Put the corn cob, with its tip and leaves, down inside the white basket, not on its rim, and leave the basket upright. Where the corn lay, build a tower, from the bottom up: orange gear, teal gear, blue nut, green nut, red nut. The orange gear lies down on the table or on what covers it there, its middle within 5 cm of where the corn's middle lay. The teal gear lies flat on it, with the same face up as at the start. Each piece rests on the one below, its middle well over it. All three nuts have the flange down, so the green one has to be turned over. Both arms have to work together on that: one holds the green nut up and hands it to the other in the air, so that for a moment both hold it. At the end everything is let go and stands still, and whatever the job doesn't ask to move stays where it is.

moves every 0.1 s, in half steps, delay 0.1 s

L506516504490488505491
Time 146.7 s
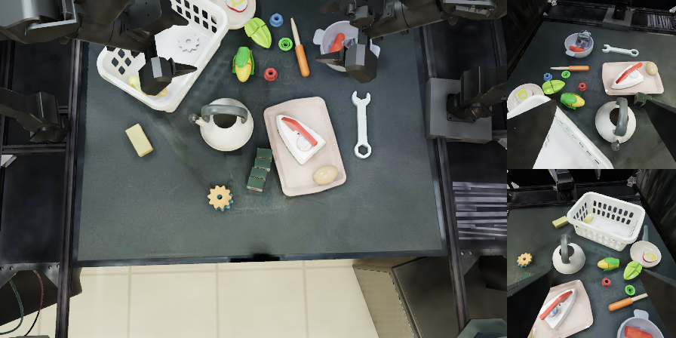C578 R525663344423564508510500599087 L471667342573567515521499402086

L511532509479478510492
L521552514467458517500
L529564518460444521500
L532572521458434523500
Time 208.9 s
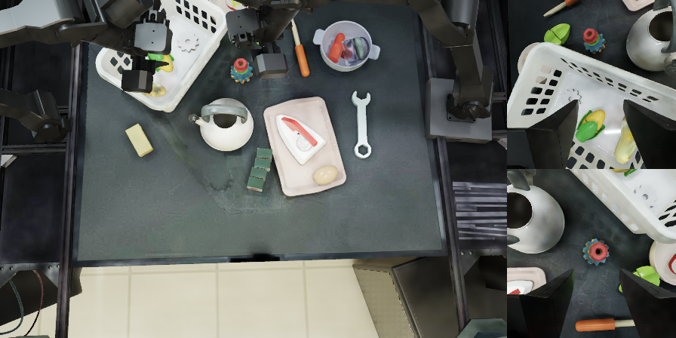C578 R496706358467594499481495598044 L455696353546587520490528404043

done
